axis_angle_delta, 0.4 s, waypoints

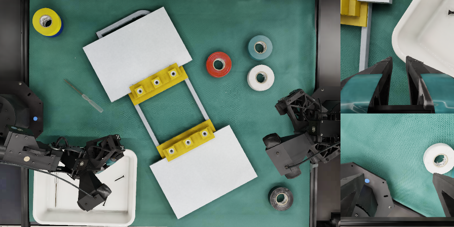R 1 -267 220, -1 6 -100, 83 56 2, 70. L -101 146 93, -14 -51 -85, -56 75 -36, 14. Camera 33 20 884, -2 -2 -100, 2 -100 2

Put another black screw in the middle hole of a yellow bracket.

right position: 0.0 0.1 0.0; rotation: -0.96 0.06 -0.28 0.1; gripper: 7.0
left position: -12.2 4.2 -0.1; rotation: 0.38 -0.52 -0.77 51.7; gripper: 1.4
